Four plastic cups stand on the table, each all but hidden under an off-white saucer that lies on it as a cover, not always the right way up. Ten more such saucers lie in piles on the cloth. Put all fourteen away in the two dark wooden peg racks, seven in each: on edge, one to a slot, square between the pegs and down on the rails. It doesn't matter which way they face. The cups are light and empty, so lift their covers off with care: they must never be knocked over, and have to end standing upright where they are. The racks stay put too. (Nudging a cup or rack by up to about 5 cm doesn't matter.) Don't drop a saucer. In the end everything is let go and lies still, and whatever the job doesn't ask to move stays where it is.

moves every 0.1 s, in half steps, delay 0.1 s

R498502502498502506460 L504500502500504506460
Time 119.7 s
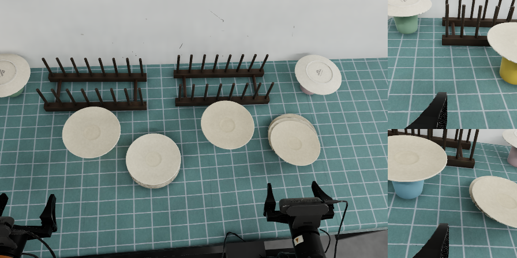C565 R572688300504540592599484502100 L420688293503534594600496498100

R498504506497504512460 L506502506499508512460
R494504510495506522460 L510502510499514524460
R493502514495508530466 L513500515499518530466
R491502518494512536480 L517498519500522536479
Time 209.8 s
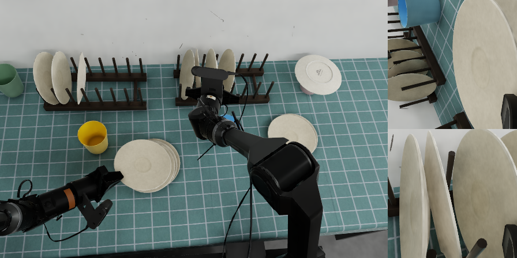C565 R530699378522554581598489481003 L468707310568553551458585469003

R500500500500500500514 L504492508496494494497
R500500498500498498514 L505482518495488488497
R500502498500498498512 L510466534491480478497
R496504496 L514456545487476471497
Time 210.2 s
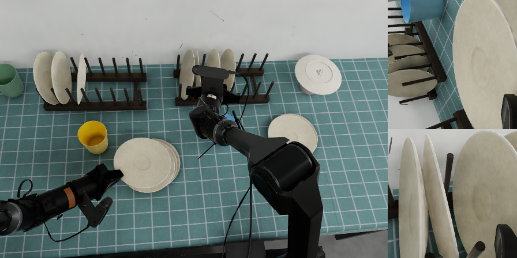C565 R531698378522553582597489481016 L468706312568551553462586466003

R493498484 L514448551486472465497
R491492474 L510448552484470463497
R500484458498498494500 L506450554482468463497
R504478444496496490500 L502450554482468465497
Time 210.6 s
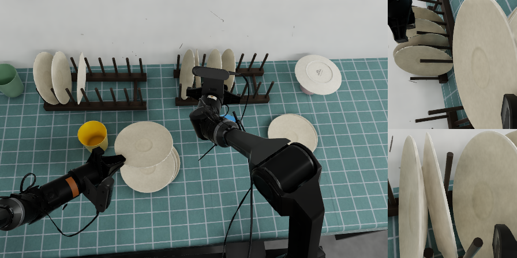C565 R530698377522553582598488482018 L469698320567543560484588455003

R525482435493494480509 L498454554482468465497
R541486432489492473509 L494458554480468465497
R557492432485490467521 L492460554480468465497
R563496435486488463517 L490460554480468465497
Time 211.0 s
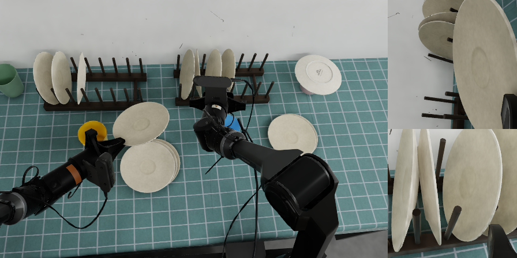C565 R534694367522554581597478488031 L469690330563536569510584447003

R567500439484488461508 L490462554480470465497
R569504441484488461500 L488462554480470463497
R572504445484488461500 L486464553480470463497
R574506445484488461500 L486468553480470463497
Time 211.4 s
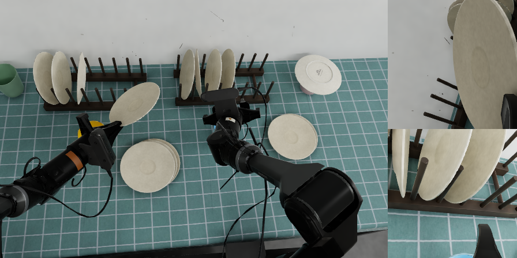C565 R545693356527557578590457500043 L466683340556530577539572443003

R572510447484486461500 L484474553480470463497
R568512447484486461500 L484478551478472463497
R564518449484486461500 L484480551478472463497
R560522449484486463500 L484480549478474463497
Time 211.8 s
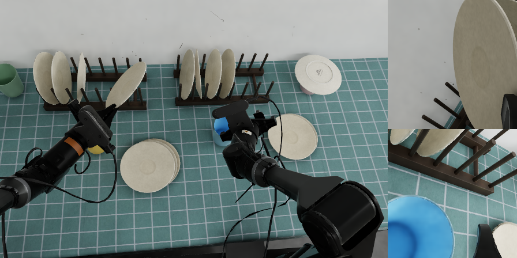C565 R555695348532558575580441512043 L463678349548527583562556445003

R560526449482486463500 L482482549480474463497
R558528451482486463500 L482482549480474463497
R556530450480486463500 L480482549480474463497
R554532450480486463500 L478482549480472461497
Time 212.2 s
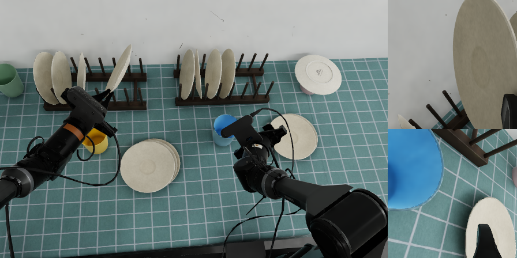C565 R563699341536560572568431525043 L460675356542526587578539451003

R554530452480486463500 L478482547480474461497
R550528456481488467500 L478484543480476463497
R537518468487492475500 L485490531485482473497
R533516471489494479500 L487492527487486477497
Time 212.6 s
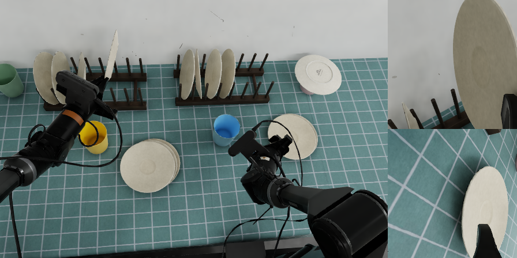C565 R571705333541561568551423539043 L456672363534527590591515461003

R531514473489494479500 L485494525489486481497
R529514473489494479500 L487492523489488481497
R527512477491494482500 L489492520491490484497
R521510483493498488500 L491494516495492488497
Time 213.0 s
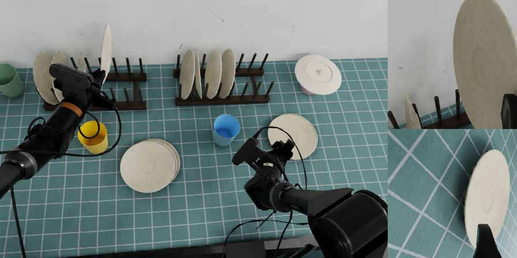C565 R573706330542562566544422544043 L454671366530528591594505467003

R521510483495498488500 L493496514494494492497
R521510483493498488500 L493496514494494492497
R523512481493498488500 L493496514494494490497
R523512481493498488500 L493496514494494490497
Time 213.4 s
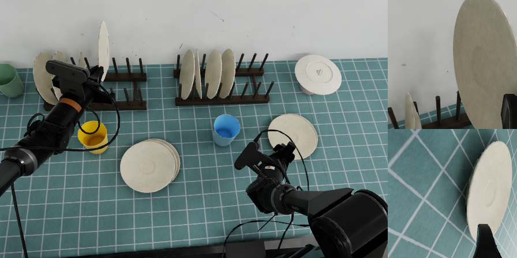C565 R575707329544562566540421547043 L453670368529529591596499470003

R519510483493498488500 L493496512496496492497
R517506487494500490500 L496498510496498496497
R512504491496500492500 L498498506
R512504491498502494500 L500498504
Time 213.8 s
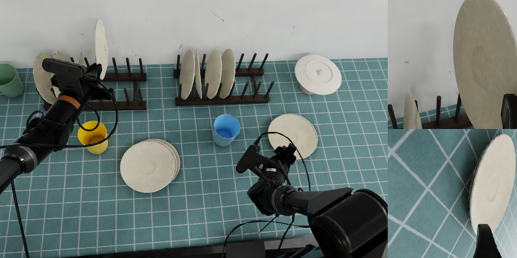C565 R576708327544562565536421550043 L452670369527529592596493474003

R512504491498502494500 L502498504
R512504491 L502498504
R508504492
R504502496
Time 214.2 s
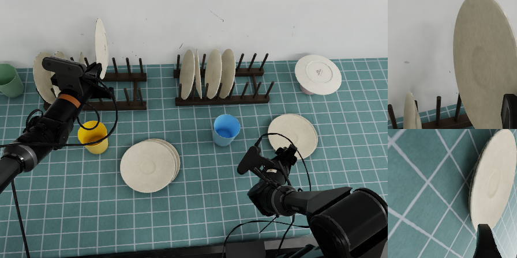C565 R578708326546561564534421551043 L452669370527530591596493473003

hold
hold
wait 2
R504512500502502496500 L496516502496500500497
R510522502504504492500 L494530502492500498497
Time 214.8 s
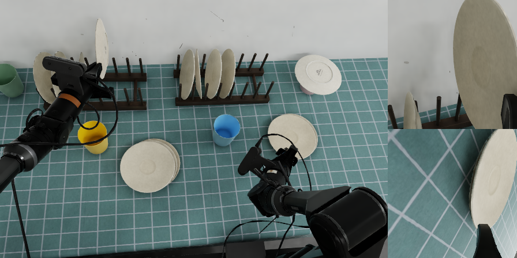C565 R578709326548561564534421550043 L452670370527530591596494473003

R510528504506504492500 L496544504488500499497
R508530508510502492500 L498552502484500501497
R504532510512498495500 L500560502482500503497
R501532514512498497500 L500562504482500503497
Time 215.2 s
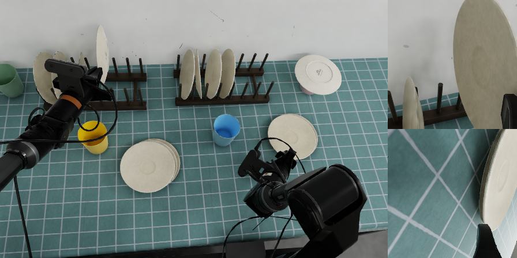C565 R581714326552556564531417547043 L451678370527538589596492474003

R501532524510496500500 L498562506482500503497
R503532530510494502500 L498560506482500503497
R501520526508496504500 L498542502486498503497
R505508532508498504500 L500538502488498501497
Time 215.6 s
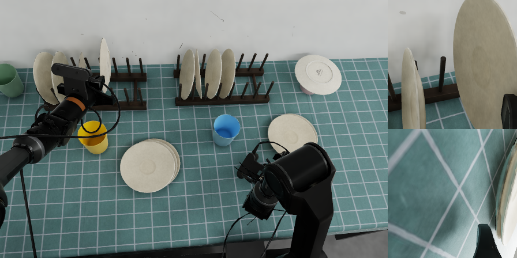C565 R581720329551554567529416545043 L451687371527546585596491475003

R509500532 L500534502490500502497
R511498530 L500534502490500502497
R507498526 L502528500492500502497
R507498520 L500524500492500502497
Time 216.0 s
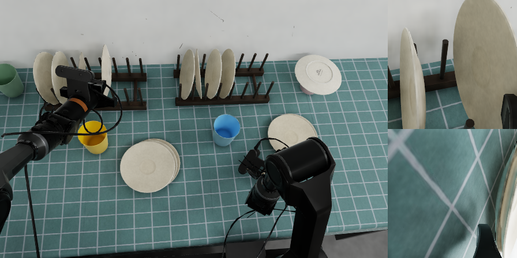C565 R583721333550553569531415543043 L451693371526551582597491476003

R505498518 L500520502494500500497
R505498516 L500520502494500500497
R505498516 L500520500494500500497
R503498514 L500520500494500500497
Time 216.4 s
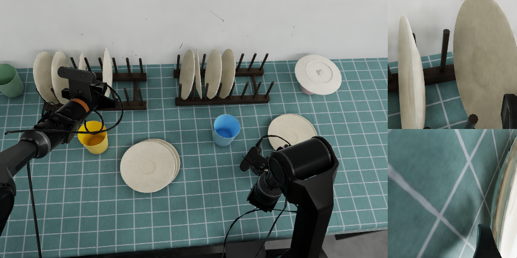C565 R584720335550552569531415543043 L451696372526554580597490476003

R503498514 L500518500494500500497
R502498510 L500512500
R500500508 L500506498
R498500508
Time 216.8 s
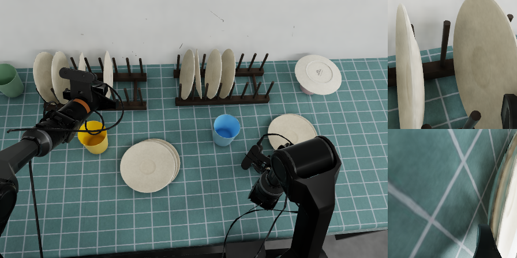C565 R585720335550552569530415543043 L451698372526555579596489476003

R498498508
R498498506
R498500506
R498498506
R498498504
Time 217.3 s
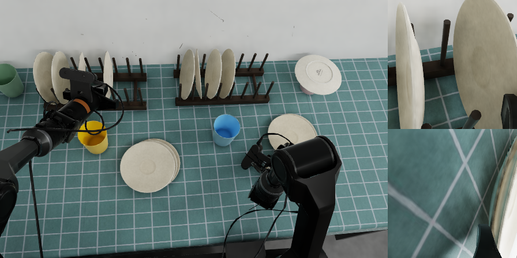C565 R584721336550553569530415543043 L451698372526556579597489476003

R498498502
hold
hold
R500498500500500500460 L500500500500500500515
R500498500500500500460 L500500500500500500515
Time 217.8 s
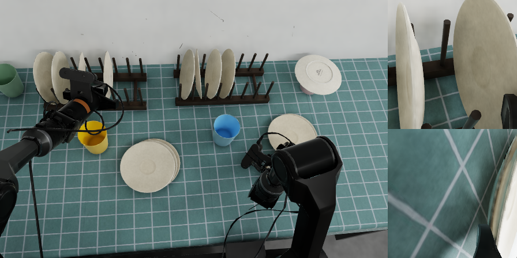C565 R584720336549553569530415543035 L451698372526556579597489476004

R500498500500500500473 L500500500500500500511
R500496502502500500493 L500504498
R500496502 L495494482
R500496502 L488484463
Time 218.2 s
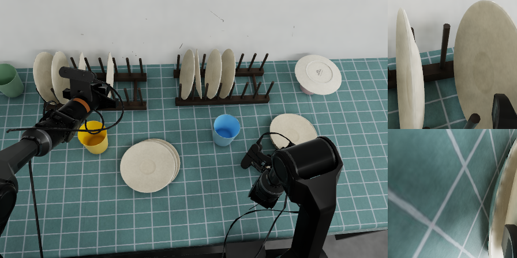C565 R584721336549553569531415544004 L451697372526555580596489476017

R500488500 L491484438494496492500
R500482500 L496492420487492485500
R500486498 L499502436487492485500
R500480494 L507512434483490479510
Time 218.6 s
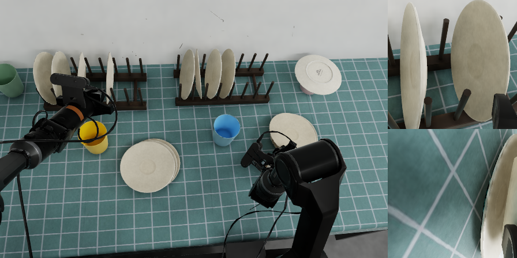C565 R584719337548553570531415543003 L449692363527554580596483480017

R500472492 L515520423479488473510
R502476492 L515520433481490477505
R504470490 L517522431479488475500
R502462490 L519524423477486471500
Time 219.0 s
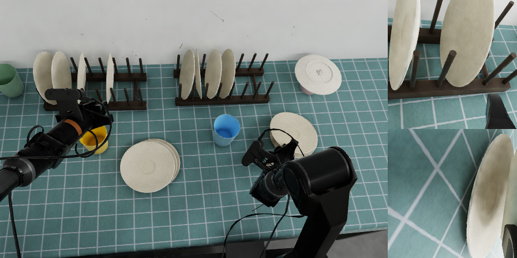C565 R583715336548554569532416543003 L452692353530556577594469486026

R502470492 L517524439479490477500
R502484494 L517526437477488475500
R504494494 L519526427475486471500
R502496496 L522530413473486467500
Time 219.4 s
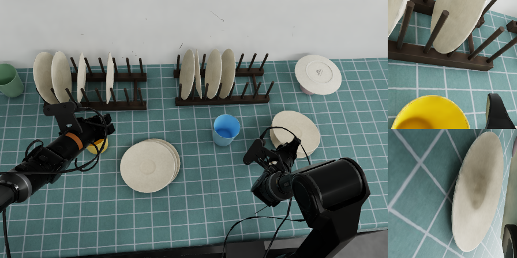C565 R584711336549554569532416543003 L455693342534558574588454496026

R502496496 L520534409472482463500
R502496496 L520534409470482461500
R504496498 L522532411472482463500
R504496500 L522530415470482461500
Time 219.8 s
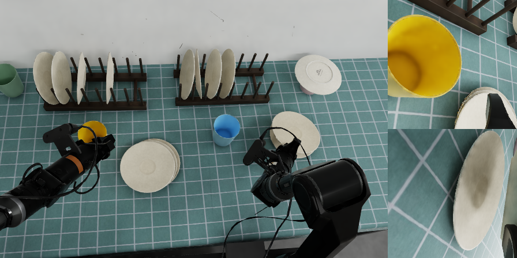C565 R584711335549554569531416544003 L459697328539561569576436513026

R502496500 L520530417472484463500
R502496502 L518532417470482461500
R502496502 L518532419474486465500
L513524442481490475500
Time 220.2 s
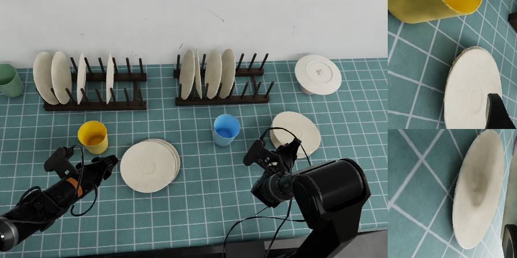C565 R584711335549553569531415543003 L461701316544562565561426528026

L508522450481492479500
L508522456483492481500
L506524454481492483500
L506522460485496487500
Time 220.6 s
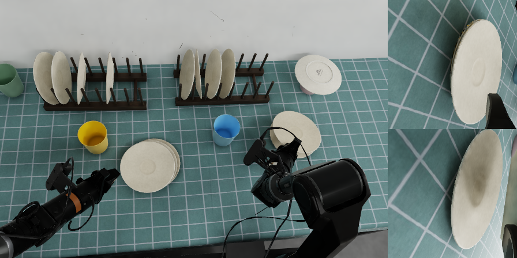C565 R584711335549553569531415543003 L463703308549562562549422539026

L501524470486496491500
L501524476488498495500
L501524478490500500500
L501528480490500502500
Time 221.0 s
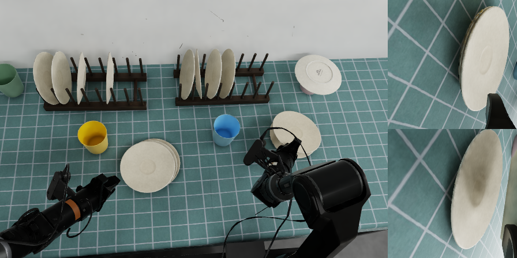C565 R584711335549553569531415543003 L464705305551562560543422545026

L499530480488500501500
L497532480488500501500
L497528482490500502500
L497522486492500504500
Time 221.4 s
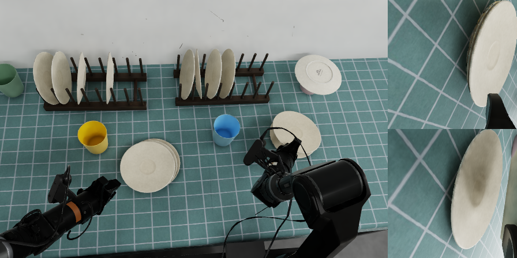C565 R584711335549553569531415543003 L464707303551564558542423548026

L496518490496502504500
L496518490496502504500
L496518490496502504500
L496518490496502504500
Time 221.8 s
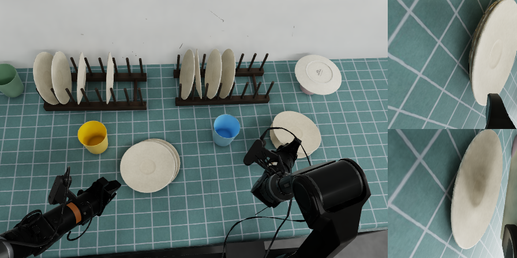C565 R584711335549553569531415543003 L464707303551564558542423548026

L496514492
L498506496
hold
hold
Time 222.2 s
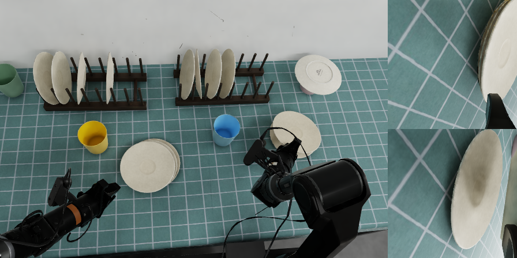C565 R584711335549553569531415543003 L463709302550565556543424549026

hold
R498492506506498506498
R495484512509498512498 L500500500
R491474520515496523498
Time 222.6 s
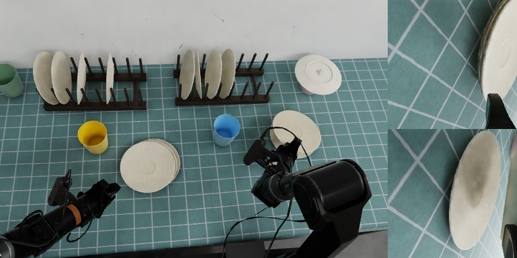C565 R584709336548552571532414541003 L464709301551565556544424549026

R489470522519494531498
R485464525520492537498
R483462527520490539498
R479460529520488541498
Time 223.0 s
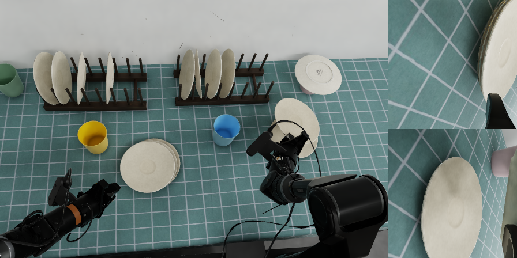C565 R583703340539550578544416531003 L464709301551565556544424549026

R475458531520488541498
R468452537518488543498 L506510498500502498500
R464448544518488543498 L510520498500504496500
R460444548518486543498 L512524499502504494500
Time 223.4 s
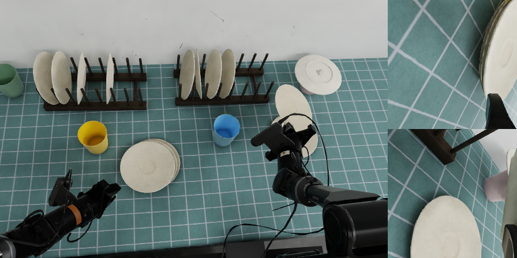C565 R579695347522546586563426524003 L464711301551566555544425549026

R458442550516486543498 L512524501504504494500
R456438550516486543498 L510522502506502494500
R456436548514488543498 L508520504506500494500
R471456533509492530498 L504512504506500496500
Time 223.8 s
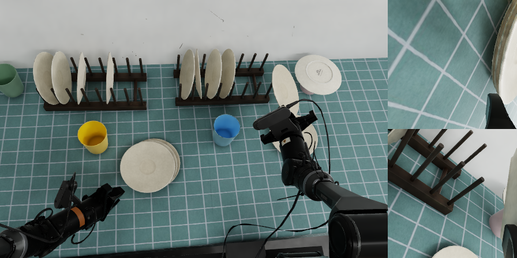C565 R572685355506540591578441521003 L466716301554564555542423548026

R471456533507492530498 L502512504506500496500
R466452537506490534498 L502514502508502496500
R460450544506488542498 L502516506508500496500
R456452548506486544498 L500514510510498498500
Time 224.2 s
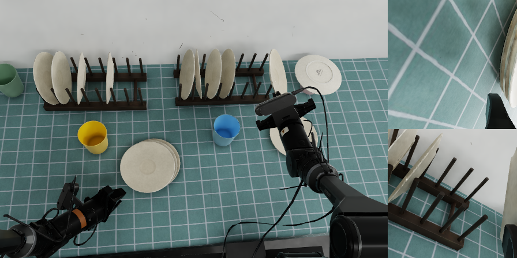C565 R566678361494536593587456523003 L467719300556562556541421546026

R456468548500486544498 L501512518510498498500
R456484546496486544498 L503512522510498500500
R460490546496486544498 L509506526508498500500
R464490542496488542498 L513502531508498500500
